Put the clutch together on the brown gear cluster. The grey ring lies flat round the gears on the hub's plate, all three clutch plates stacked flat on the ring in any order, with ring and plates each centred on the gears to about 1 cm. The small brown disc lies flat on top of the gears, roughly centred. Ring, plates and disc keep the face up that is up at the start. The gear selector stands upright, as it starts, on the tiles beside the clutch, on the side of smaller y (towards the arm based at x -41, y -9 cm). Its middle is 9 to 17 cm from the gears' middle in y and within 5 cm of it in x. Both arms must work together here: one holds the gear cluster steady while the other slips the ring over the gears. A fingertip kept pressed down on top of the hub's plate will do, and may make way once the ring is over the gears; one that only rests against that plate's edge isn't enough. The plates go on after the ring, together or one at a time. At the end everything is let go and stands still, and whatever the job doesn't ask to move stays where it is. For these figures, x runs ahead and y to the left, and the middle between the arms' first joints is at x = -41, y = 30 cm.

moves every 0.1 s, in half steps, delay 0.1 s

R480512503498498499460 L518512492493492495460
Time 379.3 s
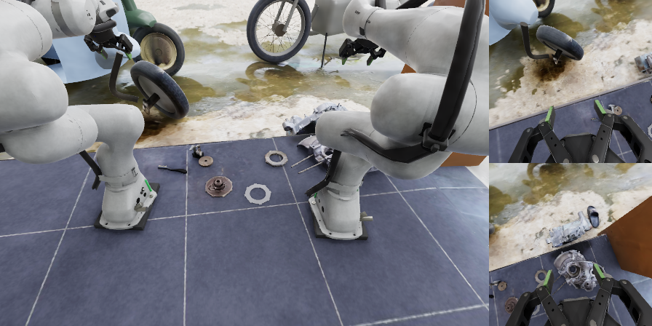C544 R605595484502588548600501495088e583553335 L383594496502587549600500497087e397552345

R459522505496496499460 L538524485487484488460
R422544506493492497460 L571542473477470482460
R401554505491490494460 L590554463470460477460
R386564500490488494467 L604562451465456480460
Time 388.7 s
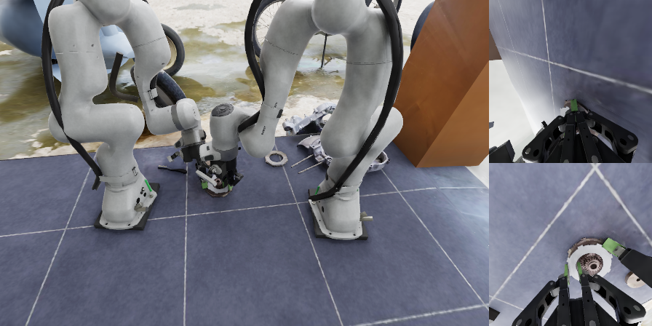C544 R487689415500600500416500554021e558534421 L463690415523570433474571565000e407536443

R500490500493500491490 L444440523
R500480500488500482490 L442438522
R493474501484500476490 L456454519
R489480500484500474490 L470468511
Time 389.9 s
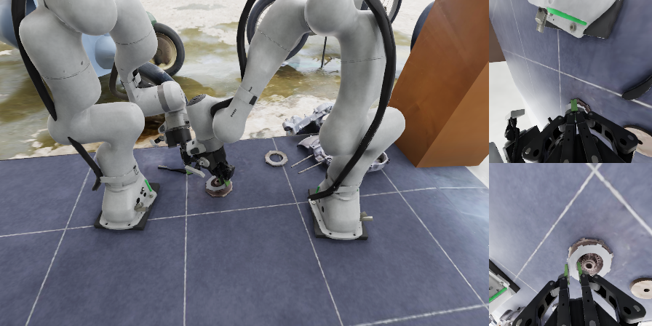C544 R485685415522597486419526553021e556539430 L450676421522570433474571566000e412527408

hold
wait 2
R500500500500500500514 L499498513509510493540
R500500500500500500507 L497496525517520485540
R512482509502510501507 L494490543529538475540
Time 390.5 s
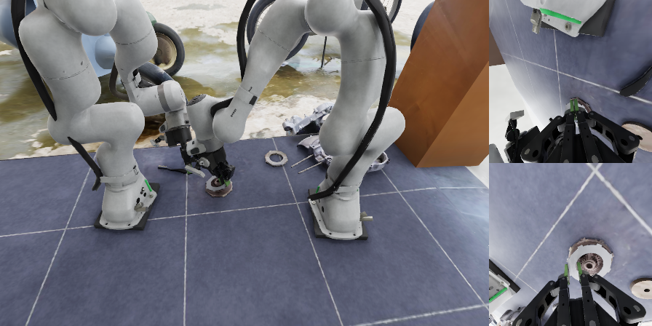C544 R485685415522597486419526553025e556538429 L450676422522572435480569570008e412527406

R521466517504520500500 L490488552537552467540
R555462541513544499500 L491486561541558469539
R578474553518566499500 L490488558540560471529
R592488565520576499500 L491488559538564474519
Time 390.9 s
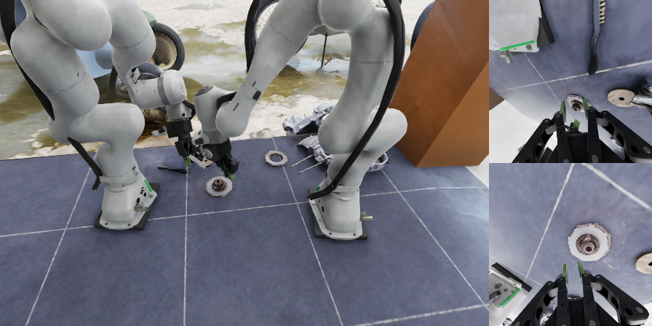C544 R492679421520597487435523573028e562532419 L449674434517584449525547585047e413528393

R589494564519576501500 L489488560538566476510
R584496559517576500500 L489490560538568481500
R587498563517578500500 L489492560537568483500
R588502565514578501500 L489494560535570488500
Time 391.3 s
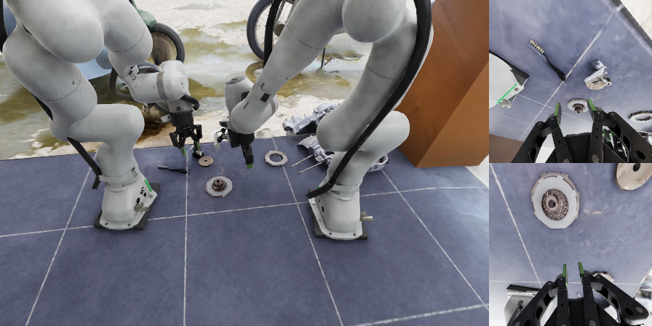C544 R510677435513599491488510599028e569527397 L448672447511594467572516568062e412530385

R586504565514578503500 L488494562533572492500
R586508565511576504500 L489496560530570495500
R586508565511576504500 L490498558529570499500
R584512564509576504500 L489504549523560501500
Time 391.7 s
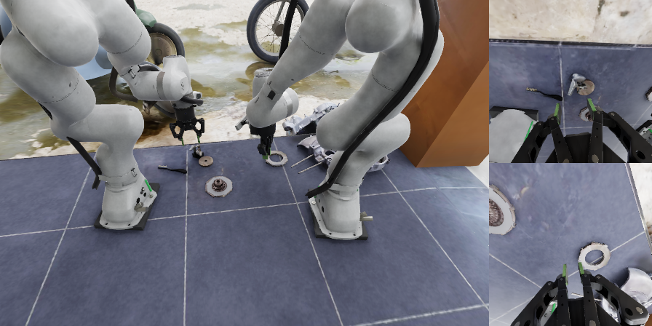C544 R529678449507600495545501589028e571527389 L446670460504599487597499522062e410530384

R583514561509574506500 L492508542518548503500
R568518551507562505500 L493514527512532503500e513498520
R556522542504552506500 L494518519509520504500e515498521
R533524526501534503500 L495512507504510501500
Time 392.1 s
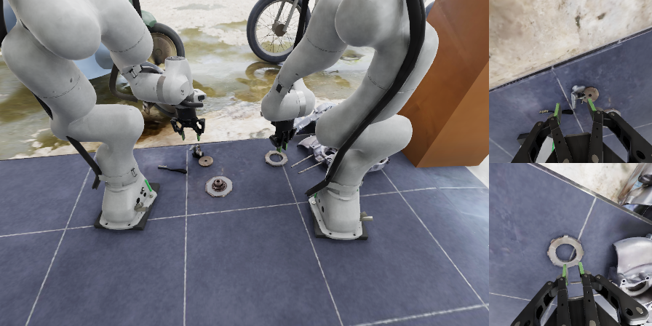C544 R545680462501600500584499555028e571527394 L445672468501600499600499490062e411529388

R523522518501520503500 L497504501
R507514505500510500500
R500506500
R496502499
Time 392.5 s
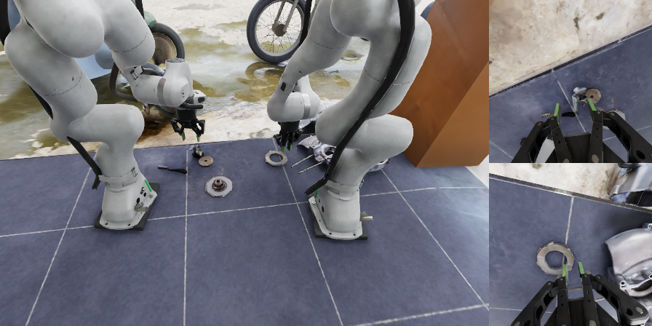C544 R549684465500600500591500543028e572526402 L445673468500600500599499488062e412529389

hold
hold
hold
hold
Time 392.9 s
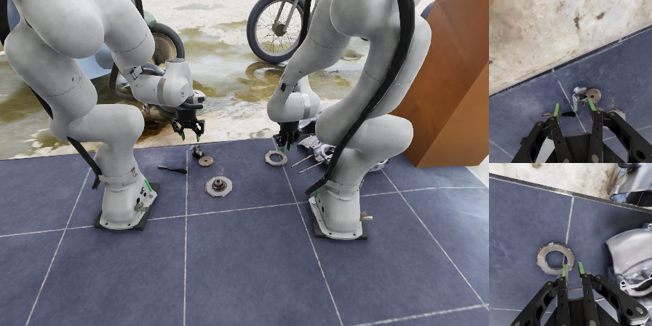C544 R549684465500600500590500543028e572526403 L445673468500600500599500488062e412529389

hold
hold
hold
hold
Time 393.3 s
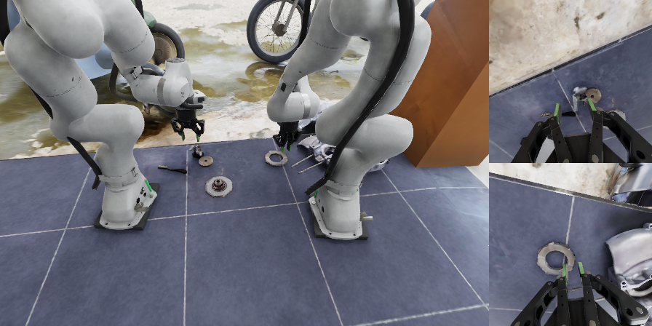C544 R549684465500600500590500543028e573527405 L445673468500600500599500488062e412529389

hold
R497526503500498500507
R491552507500494500507
R491550507
R498536506e556520596
R498524499e531516558
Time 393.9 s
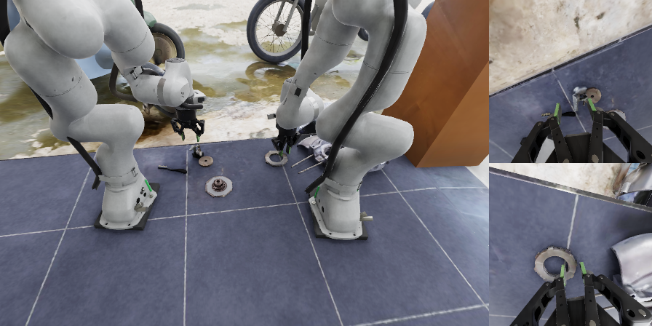C544 R548690466500600499590500544035e579528418 L445673468500600500599500488062e412529389

R498520495e519512540
R500508500
R500498506
hold
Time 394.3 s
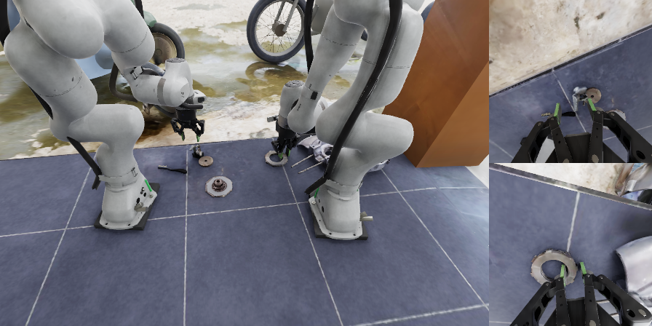C544 R548693466500600500589500545035e583530426 L445673468500600500599500488062e412529389

hold
hold
hold
hold
R501498498500500500465
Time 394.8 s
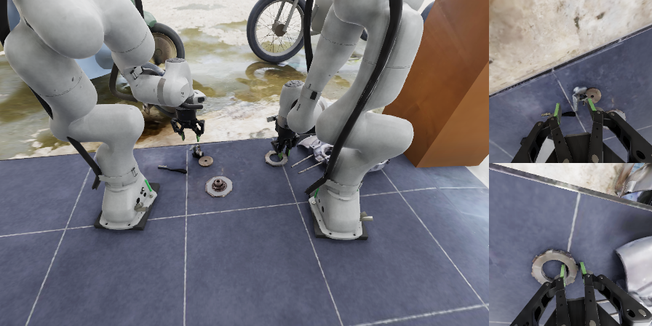C544 R548693466500600500589500545035e583530425 L445673468500600500599500488062e412529389

R501498498500502500465
R500500500500502500469
R500500500500500500478
R496482499500500500478
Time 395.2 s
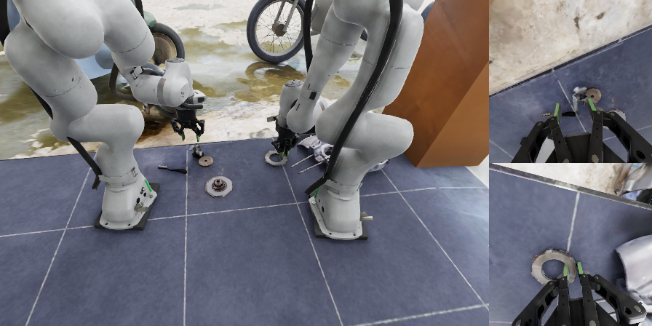C544 R548693466500600500590500544023e582530424 L445673468500600500599500488062e412529389

R493462497500502500478
R466452482501504498490
R433450462501508498490e415488358
R389456438499512502490e432496369
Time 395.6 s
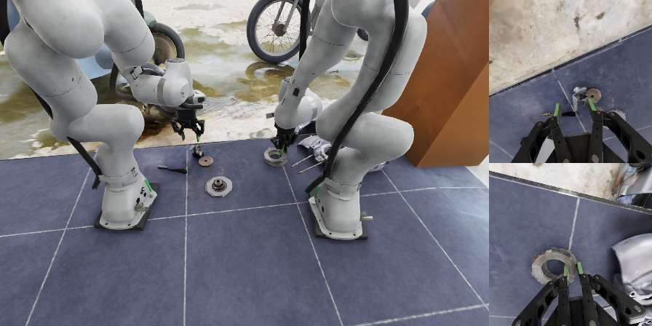C544 R545688465501600500590499543023e576528413 L445673468500600500599500488062e412529389

R366460425499514502490e449500385
R365472418499512502490e468504418
R390486430500514500490
R404496433497514501490
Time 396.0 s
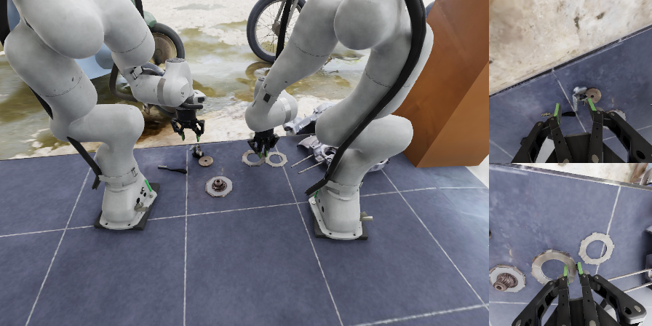C544 R520681451500600501594500535023e566528393 L445673468500600500599500488062e412529389

R399496425498512499490
R401498419501512498490
R406500422501512498490
R421506428500510500490
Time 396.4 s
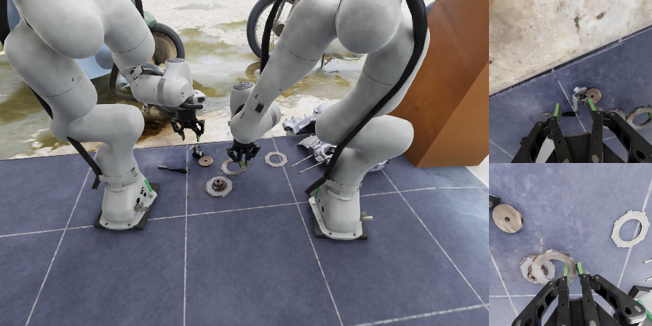C544 R500680435500600500596500527023e563529391 L445673468500600500599500488062e412529389

R435508437500508500490
R459514458500506500490
R471516469500506500490
R488510491
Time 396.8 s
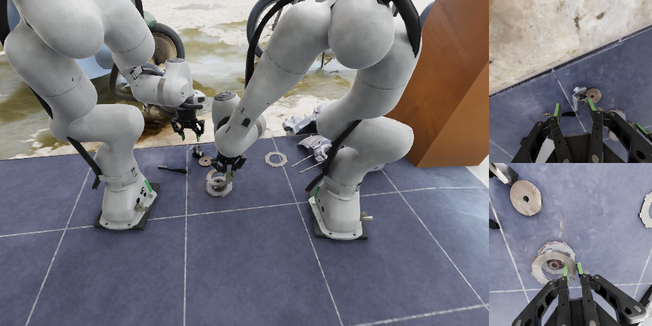C544 R488682423500600501598500522023e557532385 L445673468500600500599500488062e412529389

R496502499
hold
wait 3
R500504500500500489490
R497506501504500478490
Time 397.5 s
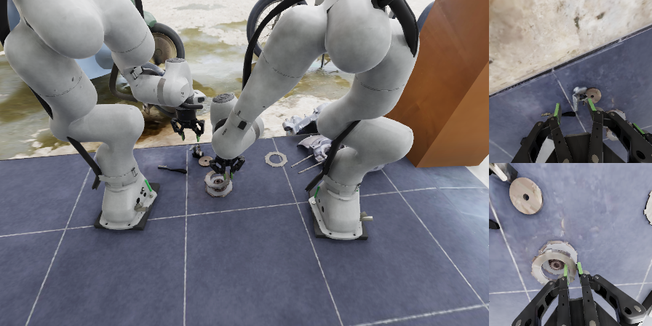C544 R487683422501600500598499521023e554533382 L445673468500600500599500488062e412529389

R491506507507500471490
R491506505508500469490
R499504504505500476490
R498502506505500483490
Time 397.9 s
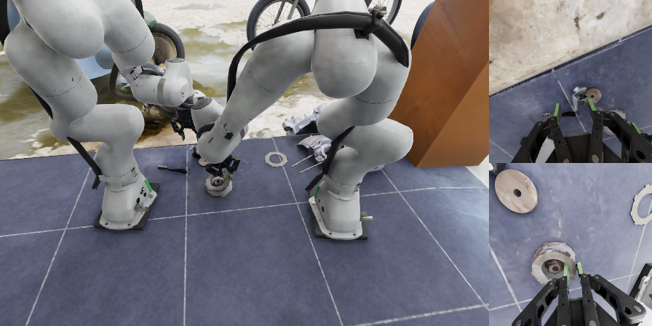C544 R486684422520598504596480521023e547539374 L445673468500600500599500488062e412529389

R497502501501500492490
hold
hold
hold
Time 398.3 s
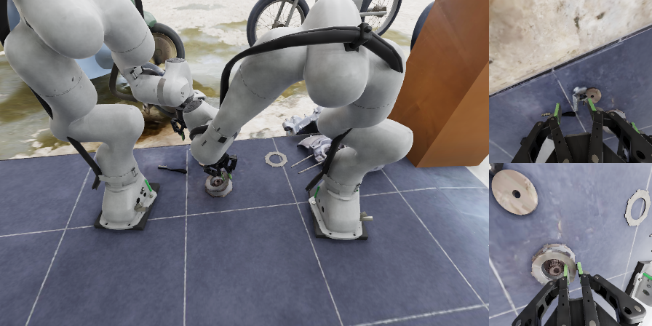C544 R486684423525597505594474521023e544542371 L445673468500600500599500488062e412529389

hold
hold
hold
hold
R500500500500502500514 L518518492500510500500
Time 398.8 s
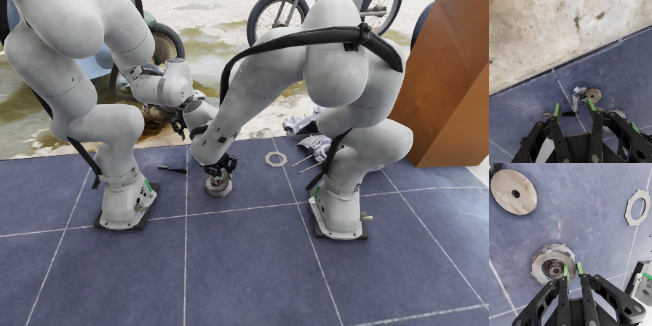C544 R486684423526597505594474521023e544542372 L445673468500600500599500488062e412529390

R500500500500500500507 L537538483500518500500
R510482506500498500507 L531546487500512500500
R519466512499498502500 L510540502
R557464536498496506500 L497528507
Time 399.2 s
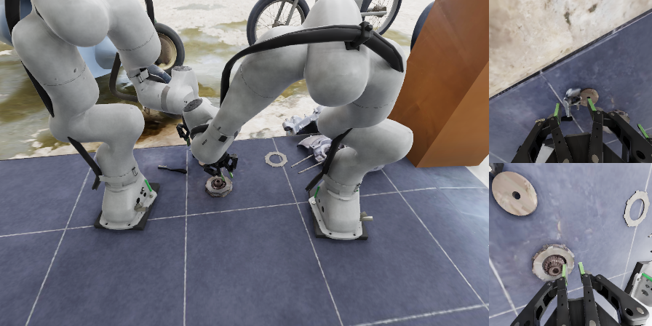C544 R487683424525597505594474521029e546540373 L449680466500600500598500480062e413527399

R585474556496492509500 L502522501
R608488574497488512500 L503512499
R606492568495488513500 L500508500
R605496570495486513500
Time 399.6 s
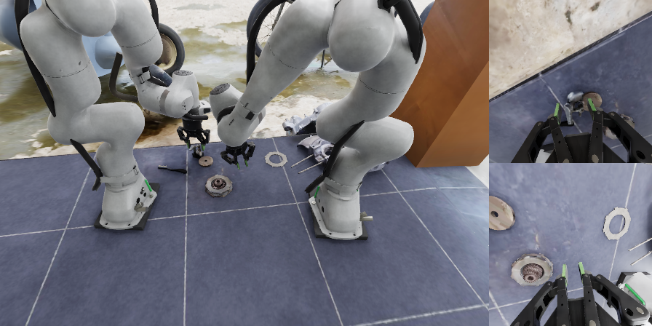C544 R504678435519598503594481527029e559531384 L449683466500600500598500480062e413527408

R610498576497486514500
R615504578497488514500
R610508574497488514500
R594512566497488514500
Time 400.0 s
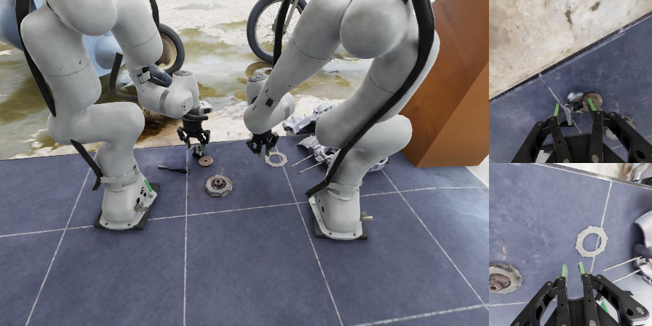C544 R526678451510599502593490536029e568528388 L449684466500600500598500480062e413527408

R589514564497488514500
R573520553498490510500
R561520546499494508500
R536520528500496504500
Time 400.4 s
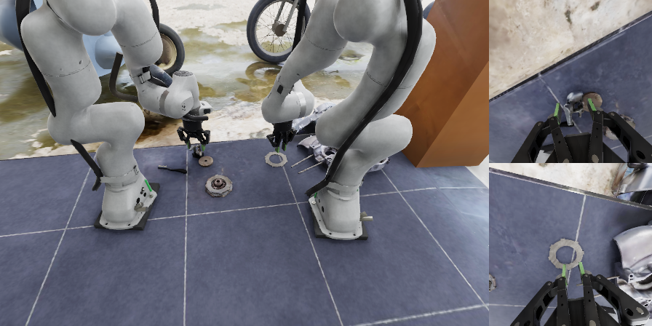C544 R544682463502600500590498543029e572526398 L449684466500600500598500480062e413527409

R524520516
R506512507
R501504503 Le506502491
Le506502491
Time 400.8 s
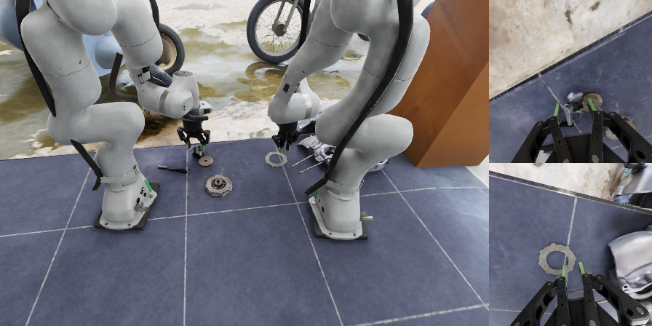C544 R548685466500600500590500544029e574527407 L449684466500600500598500480062e413527409

hold
hold
hold
hold
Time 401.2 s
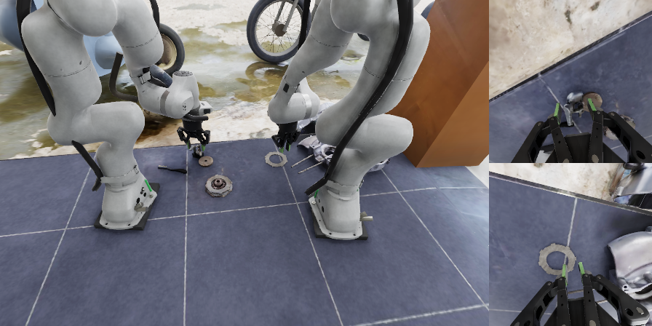C544 R548685466500600500590500544029e574527407 L449684466500600500598500480062e414527408

hold
hold
hold
hold
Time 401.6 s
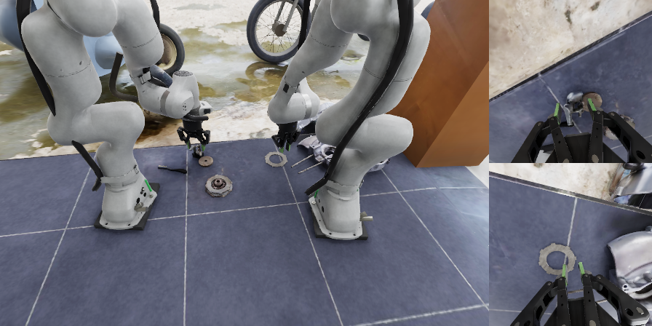C544 R548685466501600500590499544029e574527406 L449684466500600500598500480062e414527408

hold
R499522502499498502506 L500500500500500500460
R499544502499496502506 L500500500500500500460
R499548504 L500500500500500500460
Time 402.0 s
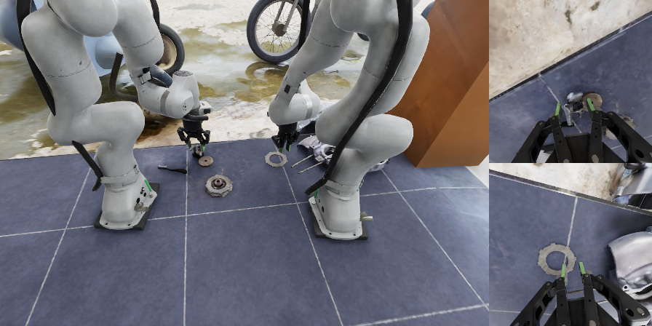C544 R548687465501600500589499545033e575527409 L449684466500600500598500480053e414527408

R499536504e544520589 L500500500500498500460
R499522504e522514552 L504480495500498500460
R496514500 L510462491500500500460
R497506503 L546456467500502500460
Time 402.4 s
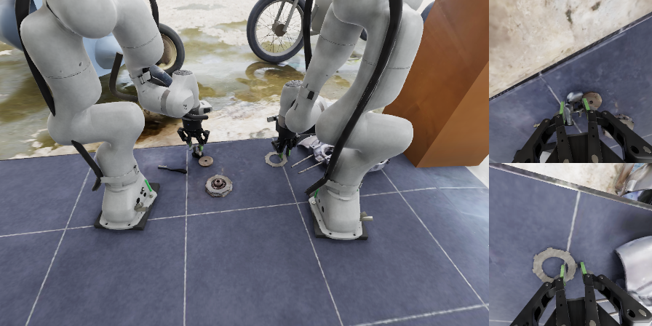C544 R548693466500600499589500545036e582530425 L450682466500600500598500481043e414528404

R497504501 L574468444
R498504499 L595482430
L597486431
L598492427
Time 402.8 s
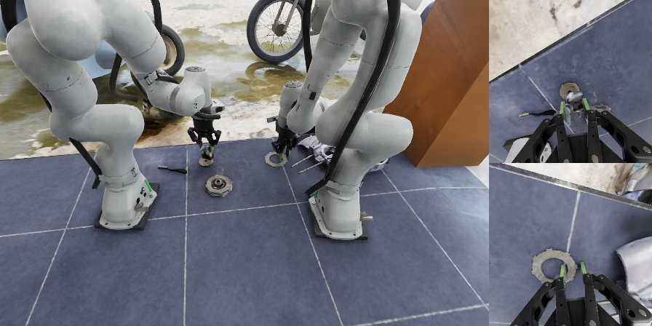C544 R548694466500600500589500545036e582531426 L465676454500600499598500479042e414529389

L600496428
L600500428
L601502431e531508508
L600506432e540512501
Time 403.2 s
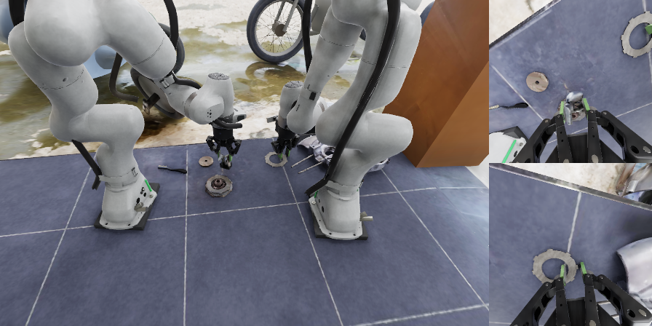C544 R548694466500600500589500546036e582531426 L486675439500600499598500479042e417531387

L598510432
L587518440
L577522449
L546530471
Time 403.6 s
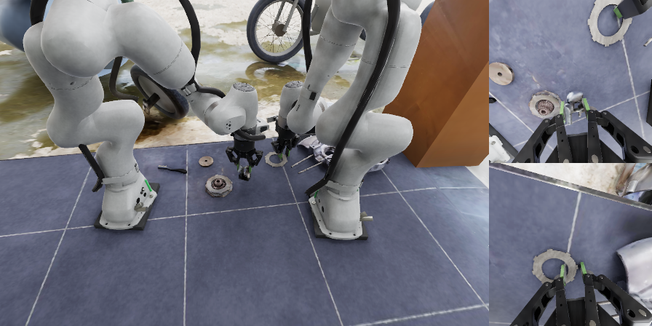C544 R548694466500600500589500546036e582531426 L505678425500600499598500479042e426535384

L524530488
L506520502
L507508503
L506500500
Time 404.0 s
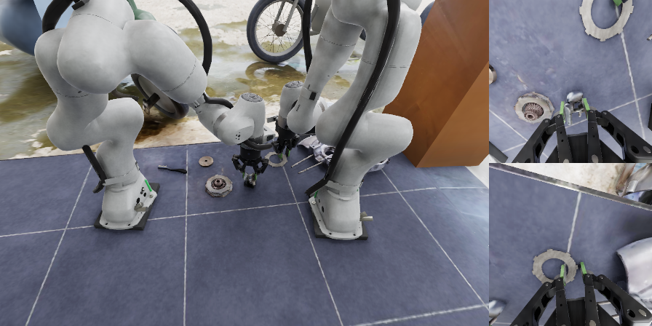C544 R548694466500600500589500546036e582531426 L508683422499600499598501480042e433540379

L504500501
L503500503
L506500502
Re509502504 L504500501
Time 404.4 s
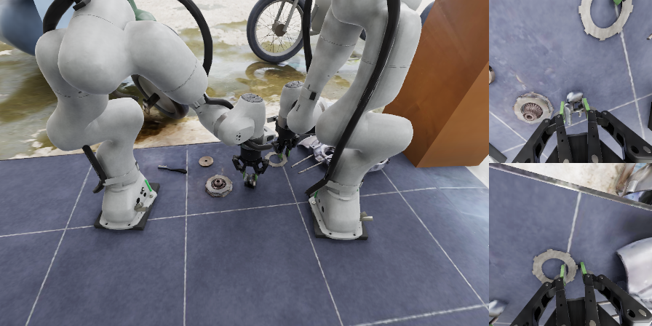C544 R548694466500600500589500546036e582531426 L509683422499600499598500480042e433540379

Re509502504
hold
hold
hold
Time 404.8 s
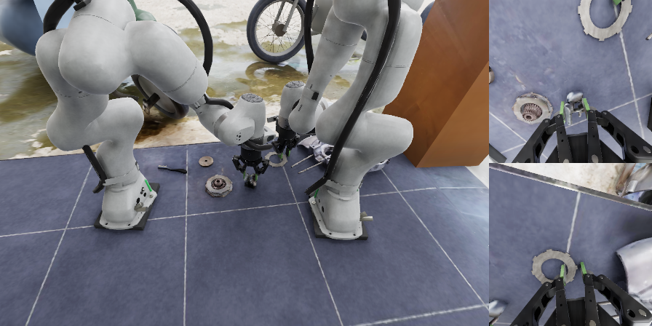C544 R548694466499600500589501546036e583531427 L509683422500600499598500480042e433540379

hold
hold
hold
hold
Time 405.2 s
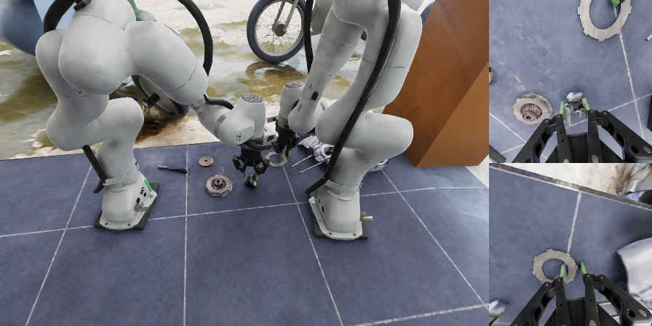C544 R548694466500600500589501546036e583531427 L509683422500600500598500480042e433540379

hold
R500500500501500498464 L500500500502500501520
R500500500501502498464 L500500500500500500520
R500500500500502500468 L500472500500500500520
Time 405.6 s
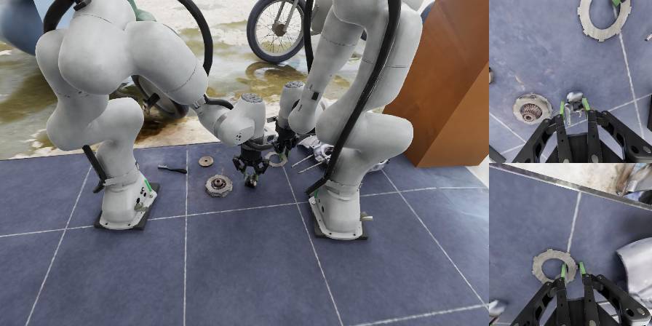C544 R548694466500600500589500546027e583531427 L509684422500600500598500480046e433539380

R499496497500502500478 L500446500500500500512
R497478497500500500478 L468434537
R497462497500500500478 L435444577499498502500
R479448487501502498490 L409460604499496502500
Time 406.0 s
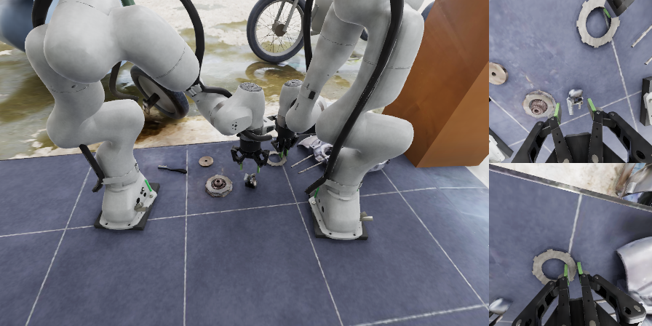C544 R547691466500600500589500545022e581530422 L506674427500600501598500480062e426535383

R450440474500506500490e413486340 L413466594
R411436454499510502490e426494330 L408474590500498500500
R381430437499512502490e443502324 L403476591
R362438421499512504490e466510348 L399478586500498500500
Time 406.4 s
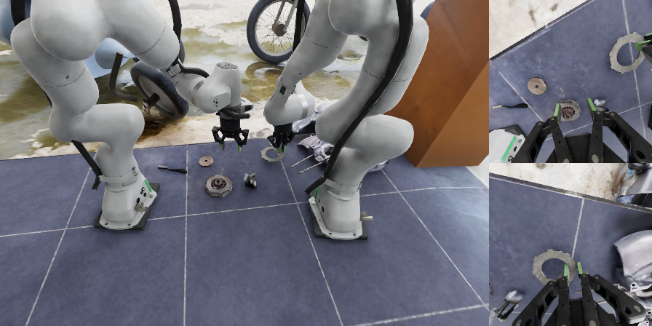C544 R540683463501600500591499541022e571527403 L487668448500600500599500483062e416530390

R375458424499512502490 L398480582500496500500
R415484444500514500490 L391482577
R406488443497512503490 L390482575498498499500
R402488428499510502490 L386482570
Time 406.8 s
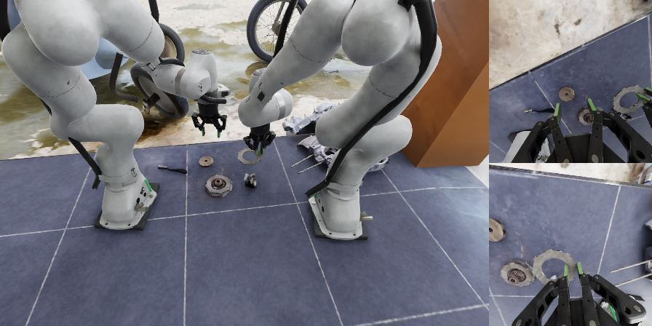C544 R516675448500600500594500533022e567529382 L465664466500600501599500485062e413530385

R406492423500512500490 L384482568498498499500
R414504425500512500490 L380484564499496502500
R413510426500510500490 L379484559
R432524438500508500490 L380486553497498501500
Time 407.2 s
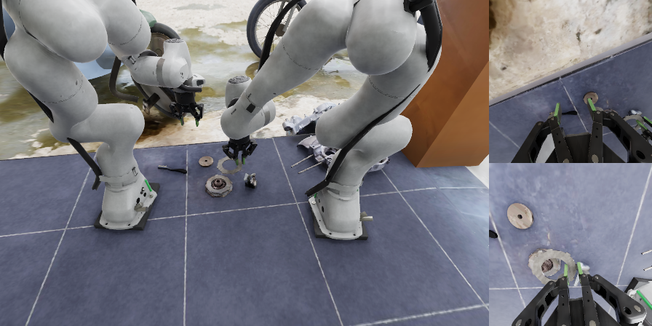C544 R496674432500600500597500526022e564530378 L441660481500600501599500488062e412530386

R445534450500508500490 L380484547
R471536475 L397488536500498500500
R481532488 L418492527
R494518500 L446496517
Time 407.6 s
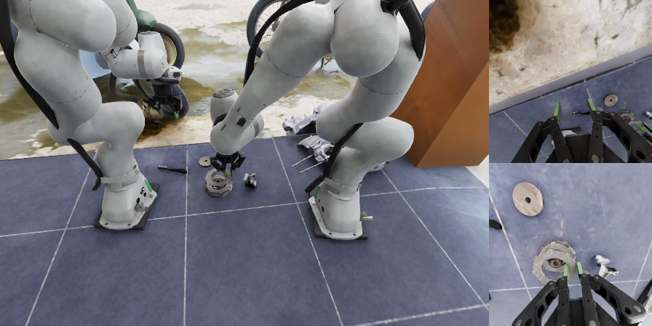C544 R487681423501600500598499521022e557533380 L418657490500600501600500490062e412529389

R494506498 L459498511497498501500
R496498499 L483500506
L495500502
hold
